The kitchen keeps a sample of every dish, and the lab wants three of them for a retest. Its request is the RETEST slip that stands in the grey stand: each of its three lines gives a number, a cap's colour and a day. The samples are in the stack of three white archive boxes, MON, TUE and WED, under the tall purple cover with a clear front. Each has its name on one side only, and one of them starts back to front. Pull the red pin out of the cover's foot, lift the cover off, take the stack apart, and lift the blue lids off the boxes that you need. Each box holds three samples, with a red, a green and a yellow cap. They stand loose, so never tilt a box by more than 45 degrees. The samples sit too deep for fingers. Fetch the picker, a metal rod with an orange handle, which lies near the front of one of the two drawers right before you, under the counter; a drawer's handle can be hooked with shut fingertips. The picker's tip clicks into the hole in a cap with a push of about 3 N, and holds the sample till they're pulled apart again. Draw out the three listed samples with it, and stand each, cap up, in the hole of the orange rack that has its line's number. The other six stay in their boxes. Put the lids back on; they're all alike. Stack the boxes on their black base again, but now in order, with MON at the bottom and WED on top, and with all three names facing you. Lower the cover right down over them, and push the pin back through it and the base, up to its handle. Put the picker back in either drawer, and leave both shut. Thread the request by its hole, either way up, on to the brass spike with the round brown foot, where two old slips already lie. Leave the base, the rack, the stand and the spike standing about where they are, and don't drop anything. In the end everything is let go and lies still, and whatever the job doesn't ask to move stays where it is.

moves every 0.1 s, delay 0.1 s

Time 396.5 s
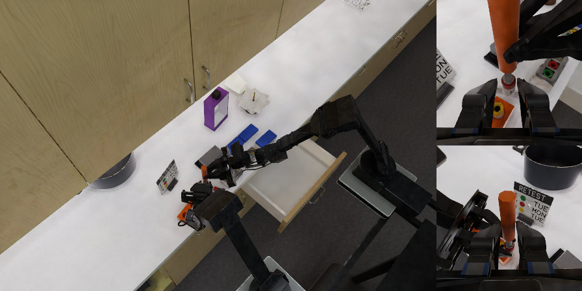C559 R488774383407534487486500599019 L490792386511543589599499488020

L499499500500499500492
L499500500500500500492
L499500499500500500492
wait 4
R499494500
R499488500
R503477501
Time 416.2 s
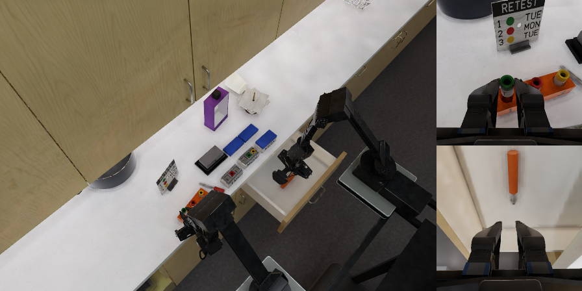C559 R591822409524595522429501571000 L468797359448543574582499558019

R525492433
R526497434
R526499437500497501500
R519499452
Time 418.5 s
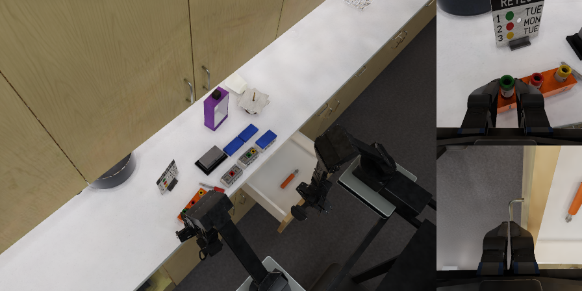C559 R604830378526595519431504572000 L468801359448543574582499558019

R485509512 L499511498
R484507514 L499511498
R482506515499509504500 L500509499
R480506516498519507500 L500504499
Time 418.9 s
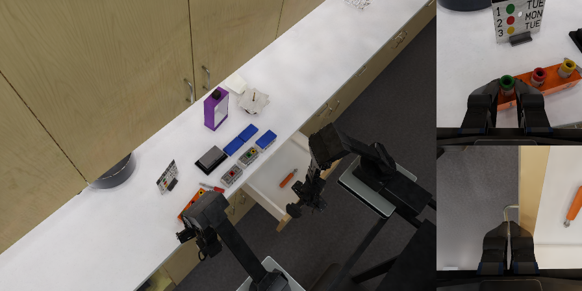C559 R600832382525595518432504574000 L468804359448543574582499558019

R477507518495533511500 L500502498
R472507519493542515500
R467508523491550517500
R463507526490553518500
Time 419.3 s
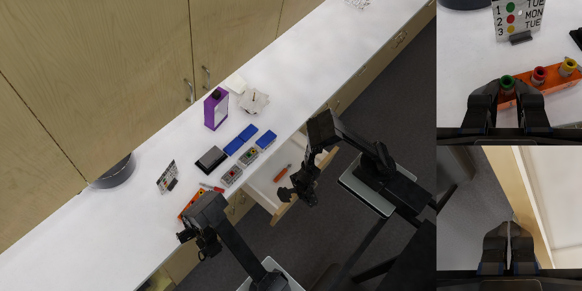C559 R593834387516599501472503596000 L468804359448543574582499558019

R461507528488556518500
R461508530486556518500
R459509532489550521500
R457509535494546522500
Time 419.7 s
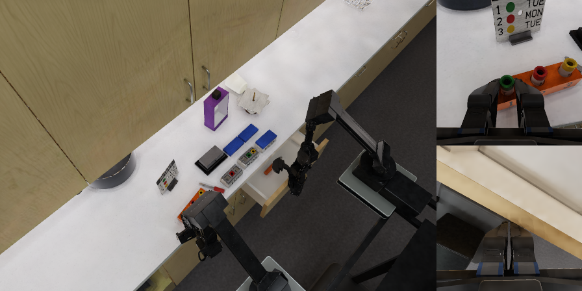C559 R581837395489598485536518592000 L468804359448543574582499558019

R458509535505537521500
R460508536513529519500
R462507535522521517500
R463506533527516515500
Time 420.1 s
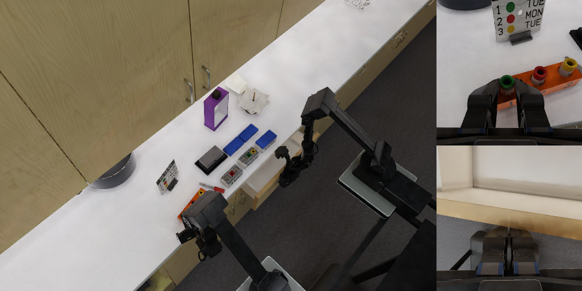C559 R569840405465594504562520576000 L468804359448543574582499558019

R460506535532512513500
R457506538535510513500
R454505541528508514500
R454504544520506515500
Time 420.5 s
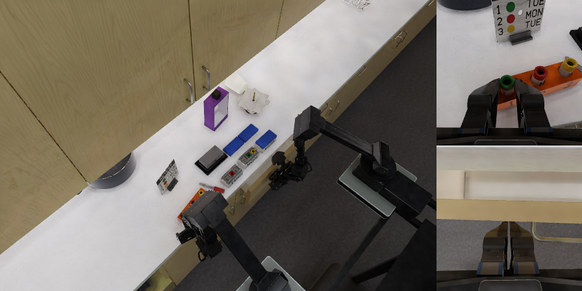C559 R557843415456580540566500575000 L468804359448543574582499558019

R464501537511504511500
R474499529506503507500
R481498522503503504500
R483498519502502503500
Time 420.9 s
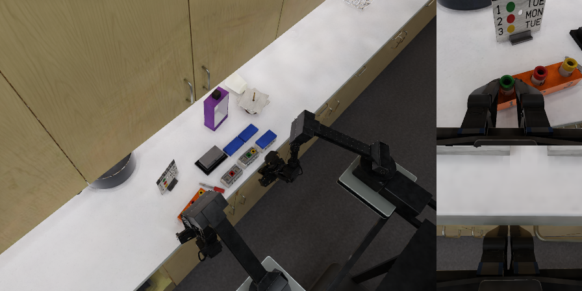C559 R548844423450573548568498573000 L468804359448543574582499558019

R488498515501502502500
R491497512501502503500
R492496511501502503500
R493496512501502503500
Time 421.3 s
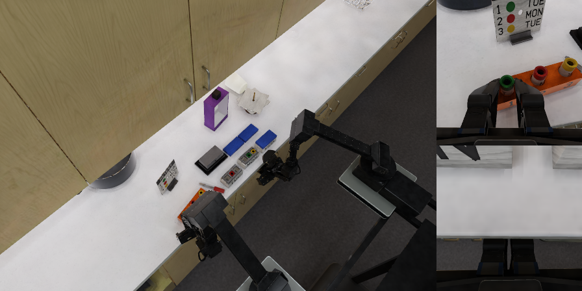C559 R547845424451573547568498573000 L468804359448543574582499558019

R498492507502502503500
R503488502502502503500
R513480491502502503500
R522474479501501503500
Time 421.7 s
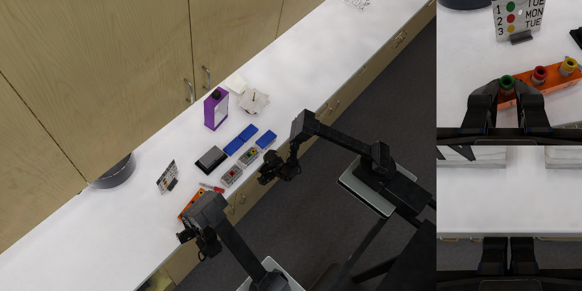C559 R549843424451572549569498572000 L468804359448543574582499558019

R519476476
R514480479
R507487489
R502491495
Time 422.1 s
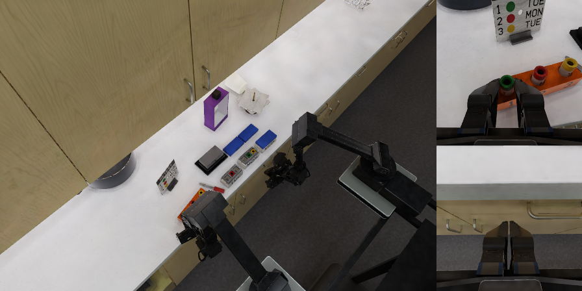C559 R556837417450571549569498573000 L468804359448543574582499558019

R499494499
R498495499
R498495499
R498495499
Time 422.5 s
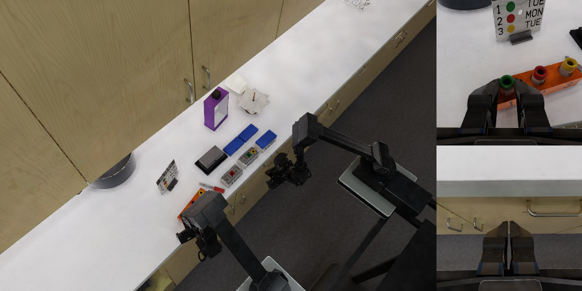C559 R556837417450571549569498572000 L468804359448543574582499558019

R499497499
R498498499
hold
hold
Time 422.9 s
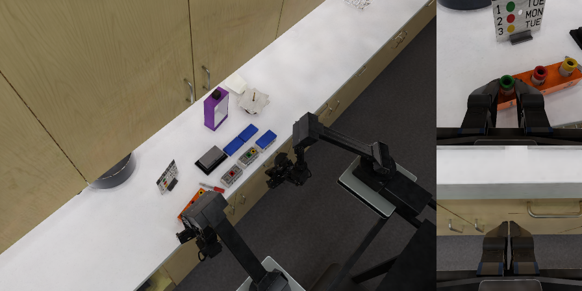C559 R555836417449571550569499572000 L468804359448543574582499558019

hold
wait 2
R501490500 L499500500500499500514
R500479500 L500500500500499500514
R500457500498501500500 L500500501500500500510
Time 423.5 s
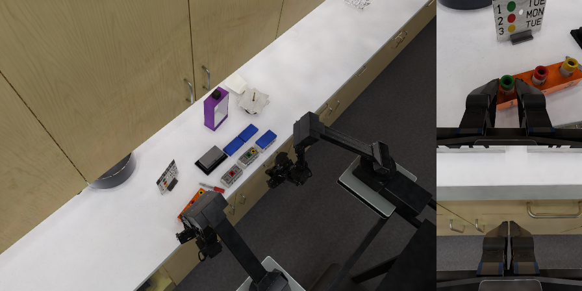C559 R555833417449570550569499572000 L468805358447543573581499559031

R502441500497502500500 L502500502
R506435501492505501540 L505491497
R511437501488508501540 L508483492
R517447506478518503540 L507472491494502504514
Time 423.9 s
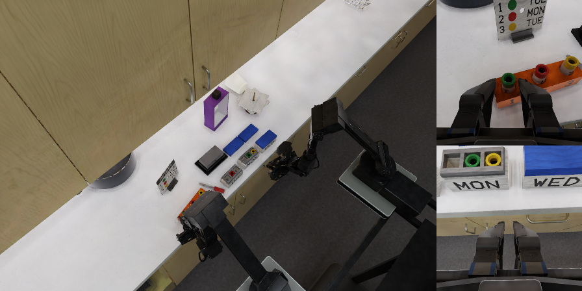C559 R556810416450574546572506569029 L469803357448544573581499558032

R521457509469526505535 L503466491487503508514
R511469518465532504521 L493473502475506511508
R500478526464534503509 L486482513467508512500
R490485527470528502500 L483487521466509508500
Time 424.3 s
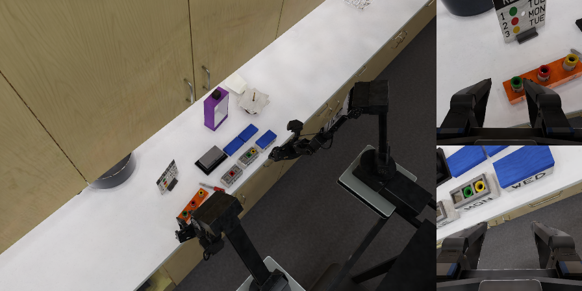C559 R560797421459586529590533528063 L467796355446557562583526549045

R486489526478521500500 L479486525469508503500
R483491525482517499500 L477486525475509494500
R480491526483518499500 L476485527480509487500
R473489536479524497500 L475484527484512483500
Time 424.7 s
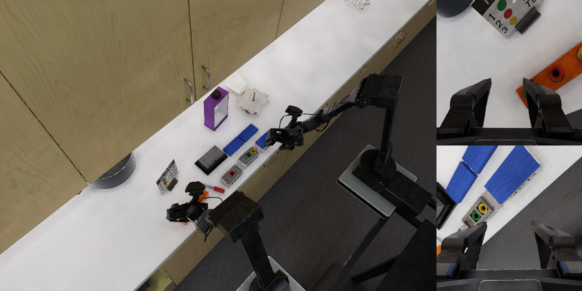C559 R555793428465592516593536493063 L460794362455579543589538524045

R469490544475527493500 L473482526488513480500
R468493548479528488500 L472481526492517478500
R469495548485526484500 L474484526495519476500
R470505545491523482500 L475485525504524475500
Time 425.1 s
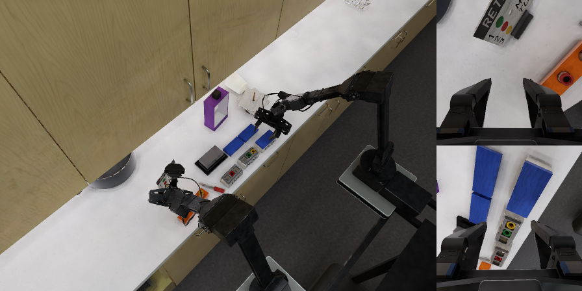C559 R545790442479598500586518452063 L452791369486593535599515500045

R472514542494521481500 L476484526512527475500
R479530535498516484500 L477483524520527478500
R484543527500512488500 L479482523523527481500
R491542516501506494500 L483483521523523487500
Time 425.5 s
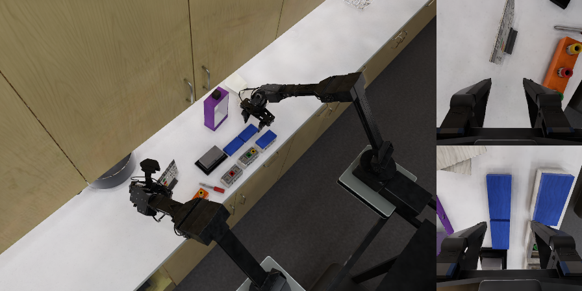C559 R538800454499600497573499432063 L445789376527584547593490465045

R494534508 L487483517521520491500
R495518505 L492485513514512496500
R495507506 L495486508507505498500
R496502506 L496487507504501501500
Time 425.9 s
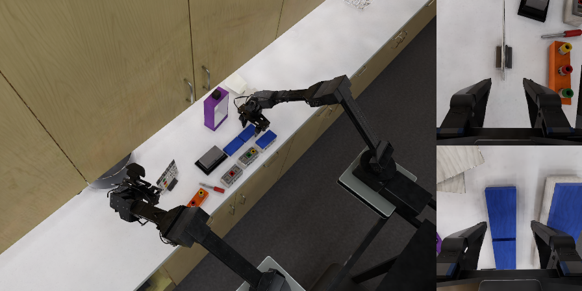C559 R538808455501600497572497431063 L443788379543572554585488449045

R495500505 L496488506503500501500
R495500505 L496489506503500502500
R496499505 L497489505503500501500
R497499503 L497490504
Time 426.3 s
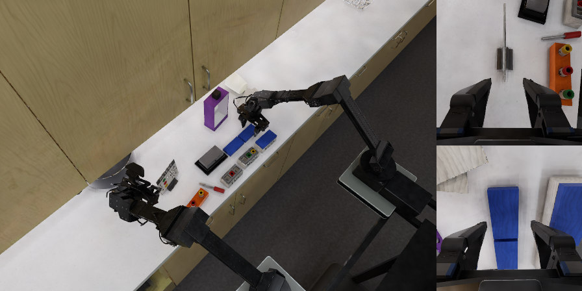C559 R537809455501600498572498431063 L443787379543572555585489448045

R499500502 L497491503
L497493502
L498494502
L498495501
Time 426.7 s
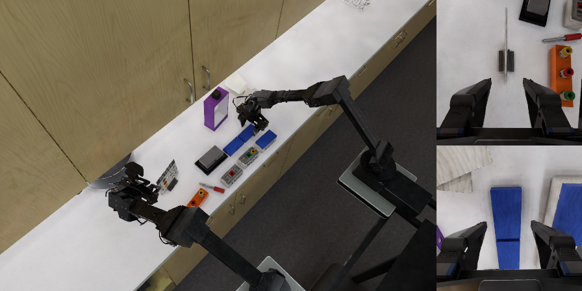C559 R537809456501600498572498431063 L442786380543571556585489448045

L499496501
L499496501
L499497500
hold
hold
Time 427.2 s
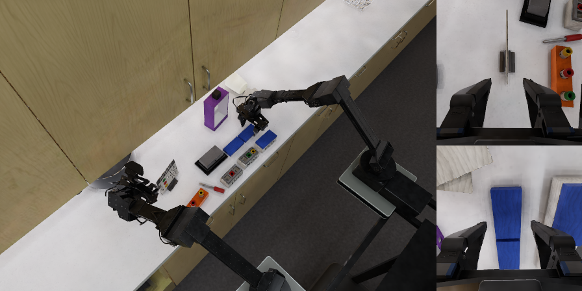C559 R536809456501600498572498431063 L442785380543571556585490448045

hold
R500505502
R500511503500499500500
R500516503
R501517503
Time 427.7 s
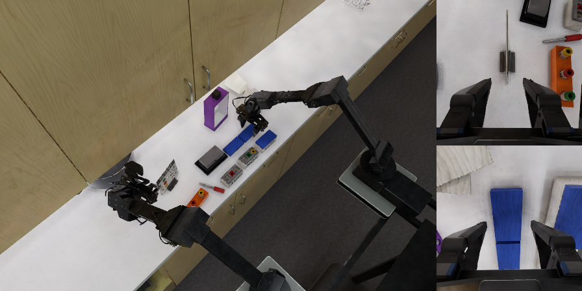C559 R536812456501600498573498431063 L442785380542571556585490448045

R500511502
R500505502
R500501502
R501500502
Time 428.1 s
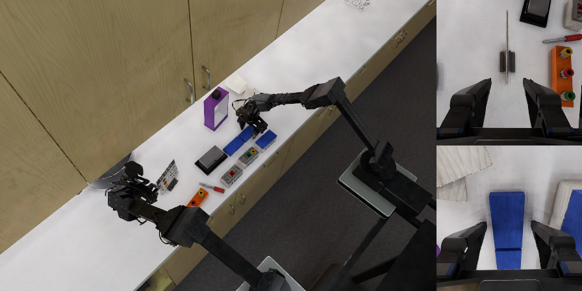C559 R536814456501600498573498432063 L442785380542571556585490448045

hold
R501501502
R501501501
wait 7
R501500500500500499471
R501500500500500499471
R500500500500500500482
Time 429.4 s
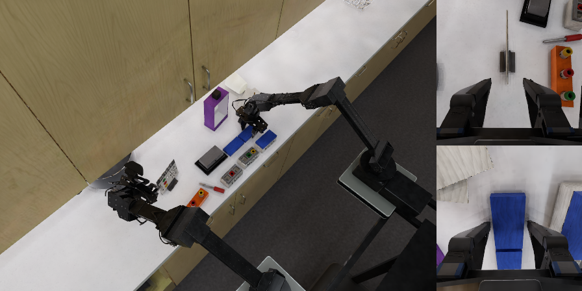C559 R537815456501600498573498432043 L442785380542571556585490448045

R499499500500500500492
R499499500500500500492
R499499500500500500492
R499489500
R499480500
R496459486
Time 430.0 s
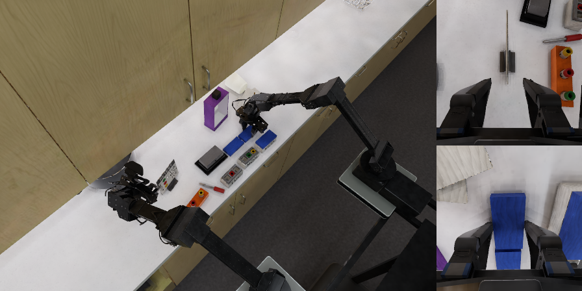C559 R537814456503600497573496432043 L442785380542571556585490448045

R493441473
R491445449501500502490
R490458429
R491475420500499501490
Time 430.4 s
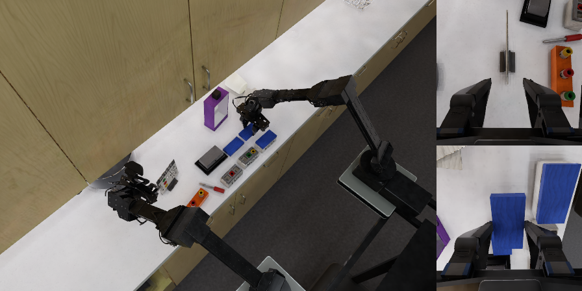C559 R535798443502600498571497430043 L442785380542571556585490448045

R493485419
R496498442
R498506465500500500490
R501505486
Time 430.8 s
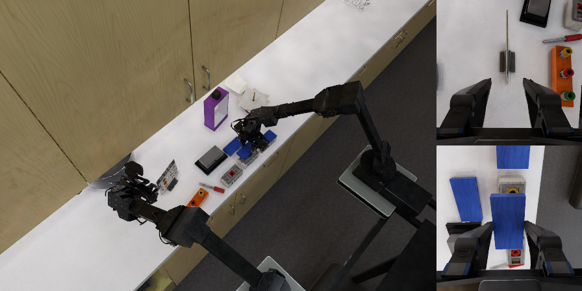C559 R532796421501600498572498431043 L442785380542571556585490448045

R503503494
R503502496
R502501497
R502501496
R502501496
R502501496
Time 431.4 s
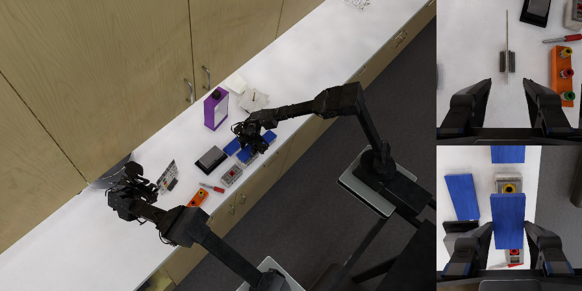C559 R533797421501600498571498430043 L442785380542571556585490448045

R502501497
hold
hold
hold
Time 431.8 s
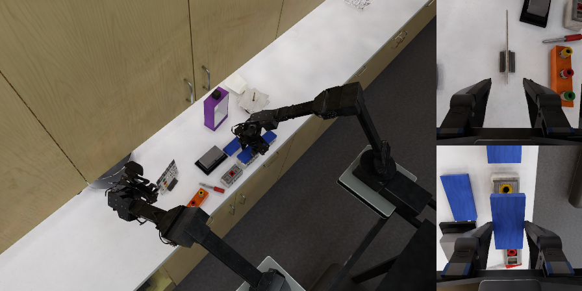C559 R533797420502600498572497430043 L442785380542571556585490448045

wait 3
R501506503
R503513507
R506518509
R509523511500500498490
R508517509
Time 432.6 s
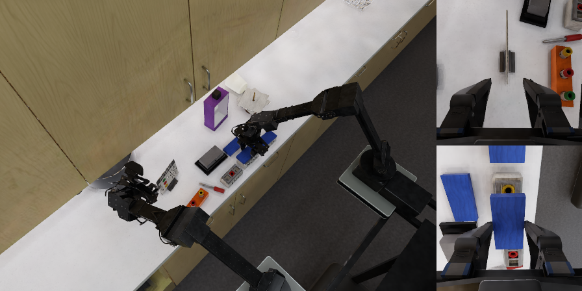C559 R533800421500600499572499431043 L442785380542571556585490448045

R506511507
R505507504
R504506504
R504505504
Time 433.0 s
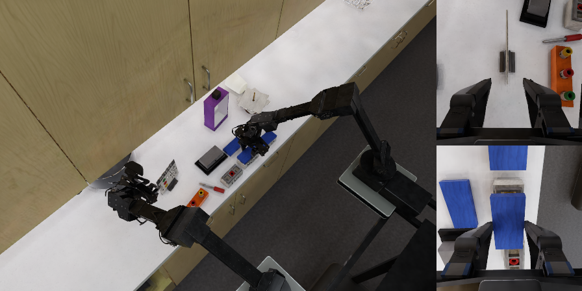C559 R533802422501600499572499430043 L442785380542571556585490448045

R504505504
R503504503
R502503502
hold
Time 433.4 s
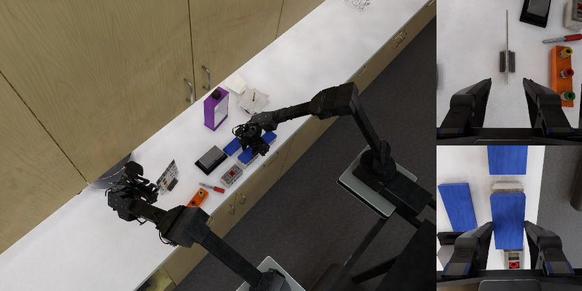C559 R535803423502600499572498430043 L442785380542571556585490448045

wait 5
R499502500
R499506500
R499508500
R499507501
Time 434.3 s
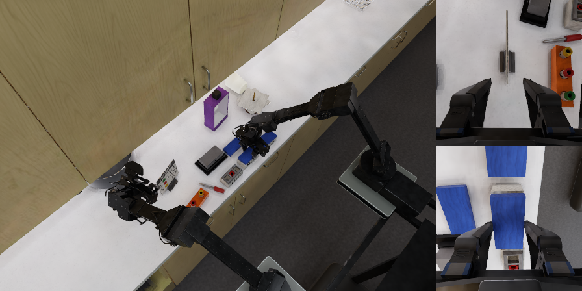C559 R535805423502600499572497430043 L442785380542571556585490448045

R499504501
R499502501
R499501501500500500522
R499500501500500500522
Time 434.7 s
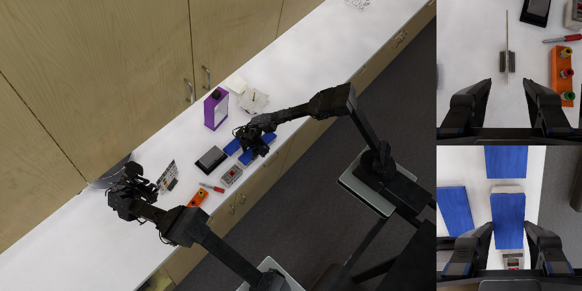C559 R535806423503600499572497430048 L442785380542571556585490448045

R498499501500500500515
R498498501
R498501501497500504500
R499504500493500508500
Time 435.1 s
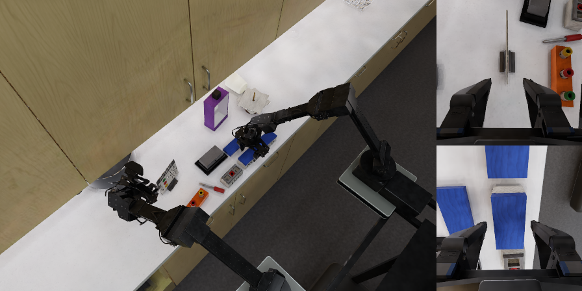C559 R534806423501600498573497431063 L442785380542571556585490448045

R501507499489501511500
R501508499487502512500
R501509499486503513500
R502511497485503513500
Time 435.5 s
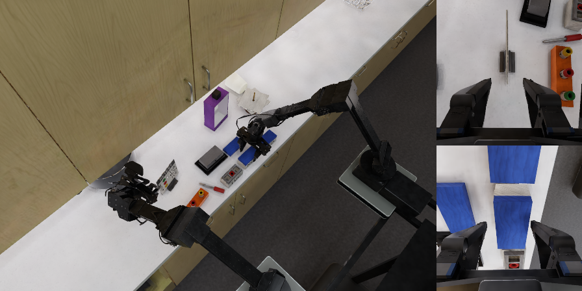C559 R533809423486598484574499433063 L442785380542571556585490448045

R502510497486503512500
R502509497487504510500
R501505497492504506500
R502503496495503502500
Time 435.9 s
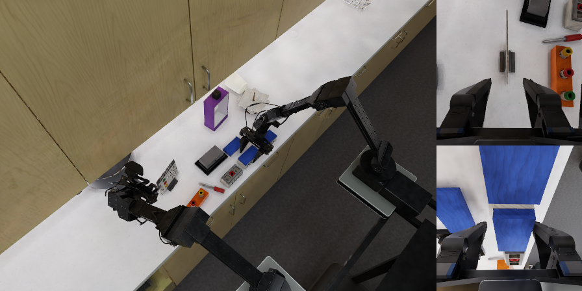C559 R533811423472592471572500431063 L442785380542571556585490448045

R502502495
R503502496
R503501496
R503501496
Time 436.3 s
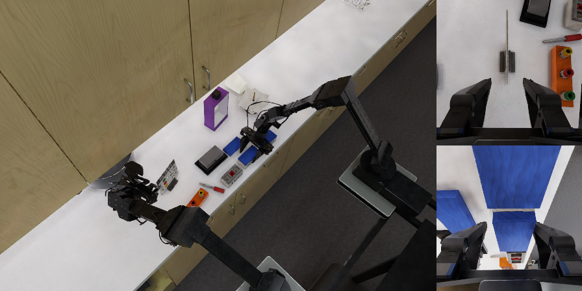C559 R533812423472591470572500430063 L442785380542571556585490448045

R503501496
R501501497
hold
hold
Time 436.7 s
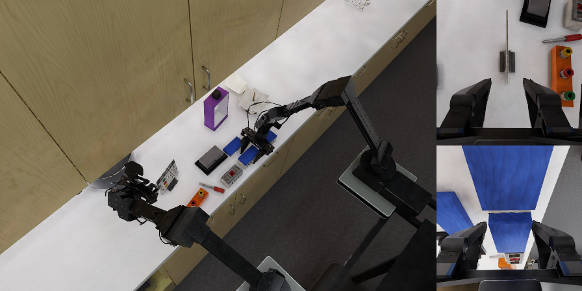C559 R534812422472591469572499430063 L442785380542571556585490448045

hold
R500500499500500499471
R500500499500500499471
R500500499500500500483
R499500500500500500490
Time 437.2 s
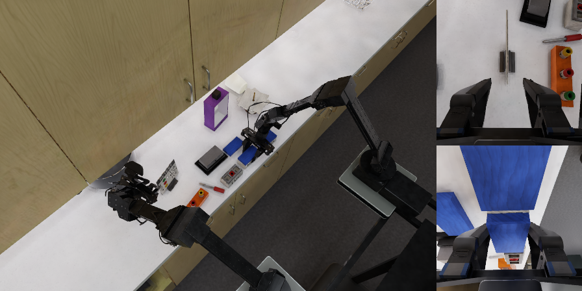C559 R534812422472591469572498430045 L442785380542571556585490448045

R500500500500500500490
R500500500500499500490
R499490500
R498480500
R496455501
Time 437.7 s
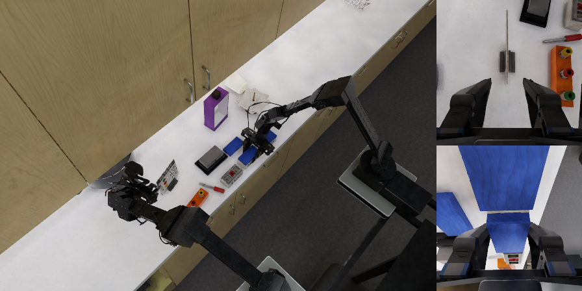C559 R535811422474591468572496431045 L442785380542571556585490448045

R493431503
R468437501502500503490
R446454498
R428473495502499502490
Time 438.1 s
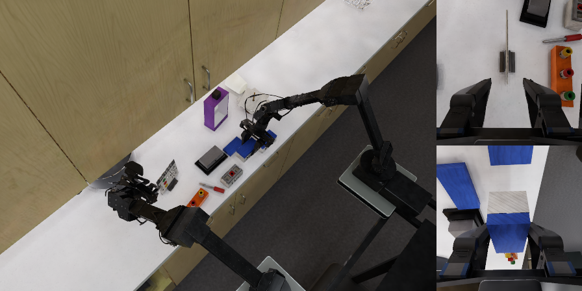C559 R526793422473591469570497429045 L442785380542571556585490448045

R424487493
R429494495
R434494498
R452499500
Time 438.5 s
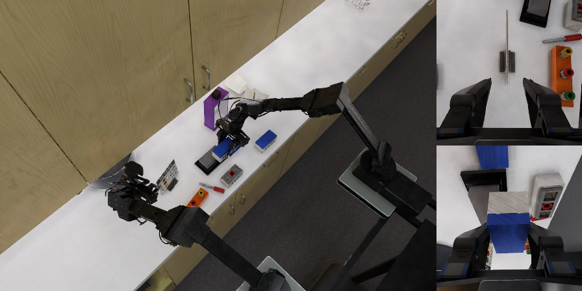C559 R502792420474592469571496430045 L442785380542571556585490448045

R468504502
R483501503
R490495504
R493491503
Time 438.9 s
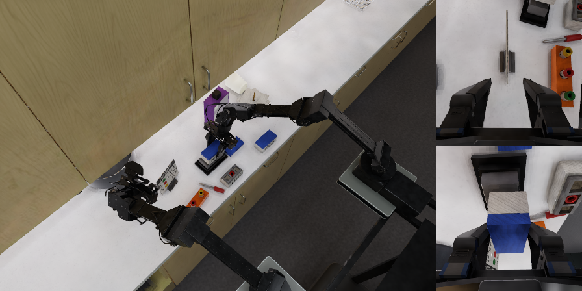C559 R496796419475592469572496430045 L442785380542571556585490448045

R494490503
R493490503
R494490503
R495492502
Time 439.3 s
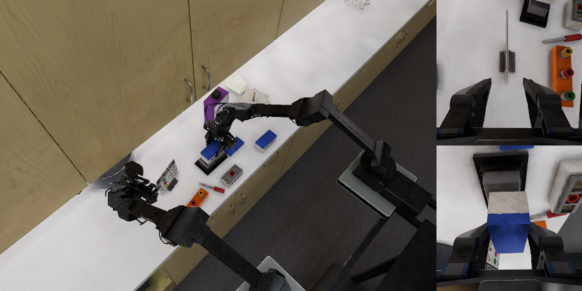C559 R495795420474592470572497430045 L442785380542571556585490448045

R497494502
R497495501
R499496501
R499497501
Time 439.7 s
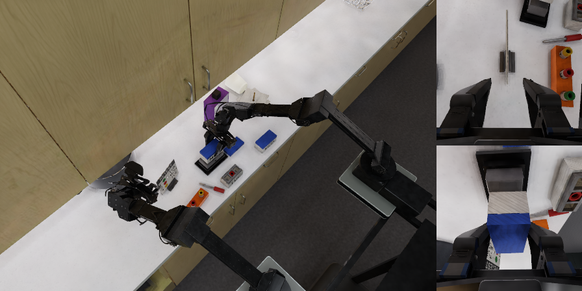C559 R494794420473592470571498430045 L442785380542571556585490448045

R499496501
R499497501
R499497501
R499497501
R500498500
R500498501
R499497501
R500498501
R500498501
R500498501
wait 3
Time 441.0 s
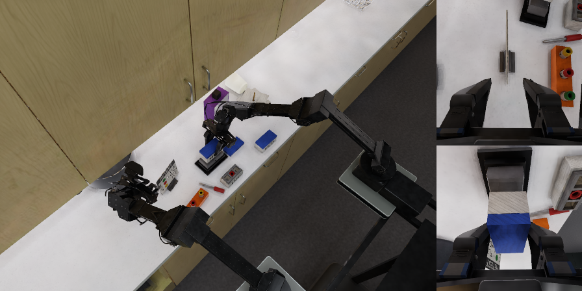C559 R494794420473591470571498430045 L442785380542571556585490448045

hold
R500506500
R500510501500499500490
R500514502
R500520503500498500490
R502520502
R503517501
